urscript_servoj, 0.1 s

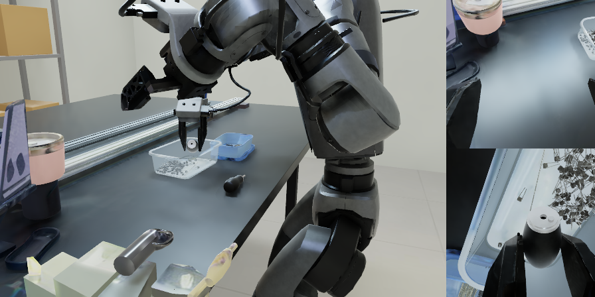R joints -76 -25 75 3 1 52 65, 268 -11 45, -1 10 -99, 93 36 3, 27. L joints 20 39 75 -50 -16 75 -80, 163 282 196, 77 -30 -56, -34 -94 4, 80. Camera -97 679 269, 37 -88 -28, -92 -39 0
servoj([-1.3230, -0.4392, 1.3136, 0.0483, 0.0180, 0.9131, 1.1259]) # right
rq_move(169) # right
servoj([0.3433, 0.6866, 1.3052, -0.8676, -0.2817, 1.3017, -1.4035]) # left
rq_move(0) # left

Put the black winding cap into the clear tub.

servoj([-1.3101, -0.4189, 1.2936, 0.0706, 0.0149, 0.8727, 1.0950]) # right
rq_move(190) # right
